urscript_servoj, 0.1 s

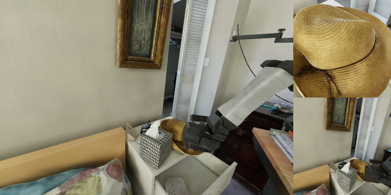R joints 16 135 78 -21 54 80, 438 10 70, 34 -75 -57, -92 -38 -5, 64. Camera 441 535 482, 42 -85 -33, -89 -46 5
servoj([0.2824, 2.3557, 1.3562, -0.3676, 0.9461, 1.3885])
rq_move(35)

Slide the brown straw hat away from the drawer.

servoj([0.2662, 2.3539, 1.3882, -0.4093, 0.9363, 1.3192])
rq_move(31)
